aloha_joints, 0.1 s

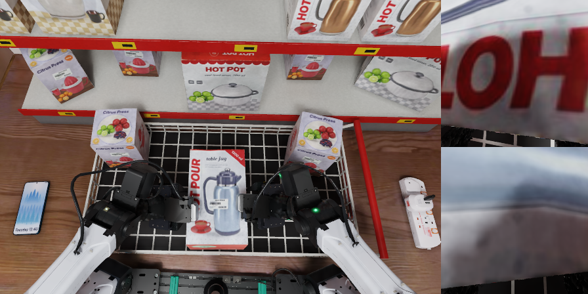R joints 24 65 31 -26 -28 -68, 206 -78 107, 23 59 -77, 95 4 32, 63. L joints -22 57 29 -31 28 66, 194 96 109, 27 -57 -77, -95 -2 -31, 62. Camera 21 4 864, 41 0 -91, 3 -100 1
[-0.388, 0.999, 0.499, -0.535, 0.484, 1.144, 0.69, 0.413, 1.131, 0.541, -0.456, -0.496, -1.190, 0.70]

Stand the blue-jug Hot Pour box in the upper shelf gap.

[-0.398, 1.008, 0.526, -0.526, 0.483, 1.145, 0.69, 0.428, 1.129, 0.561, -0.450, -0.503, -1.179, 0.69]
